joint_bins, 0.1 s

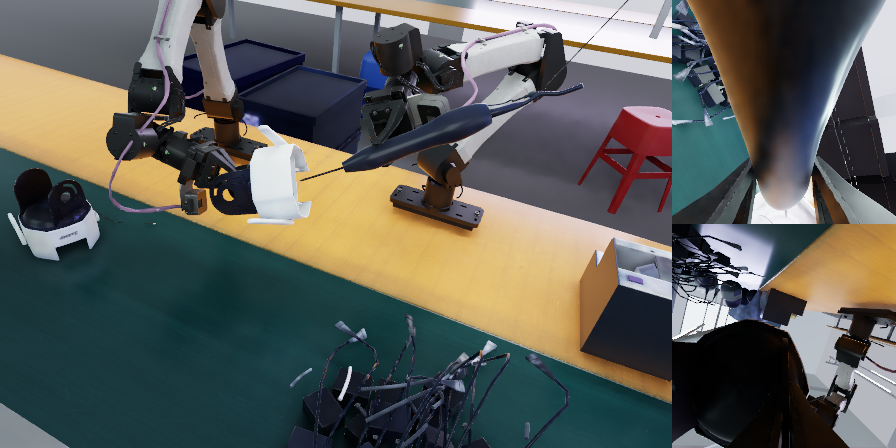R joints 18 109 68 -26 -71 95, 313 -9 156, -18 94 -30, -91 -27 -31, 3. L joints -38 41 32 -12 -48 -83, 270 225 267, 95 20 -24, 30 -33 89, 35. Camera 881 421 580, -75 -32 -58, -44 90 7

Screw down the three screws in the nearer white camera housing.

128 128 128 128 128 128 0 127 129 128 129 128 127 0
